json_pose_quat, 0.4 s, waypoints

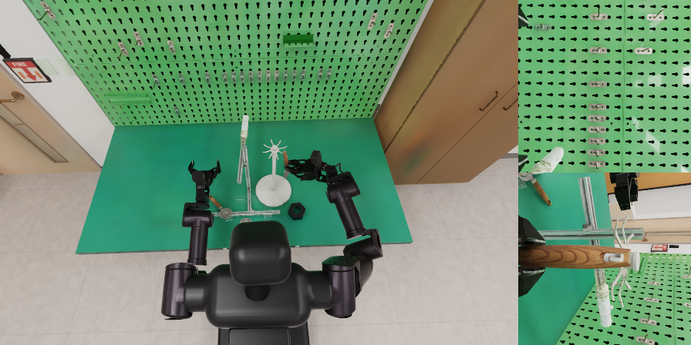R 594 -152 329, 45 85 -28, 89 -46 1, 23. L 637 254 345, 100 3 9, 2 -100 2, 112. Camera -105 -17 1430, 52 1 -86, -2 -100 -2
{"right": {"position": [0.594, -0.152, 0.329], "rotation": [0.307, -0.681, -0.419, -0.516], "gripper": 0.023}, "left": {"position": [0.637, 0.254, 0.345], "rotation": [0.003, -0.675, -0.014, -0.738], "gripper": 0.112}}

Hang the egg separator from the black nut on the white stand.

{"right": {"position": [0.606, -0.133, 0.315], "rotation": [0.324, -0.662, -0.404, -0.542], "gripper": 0.000}}
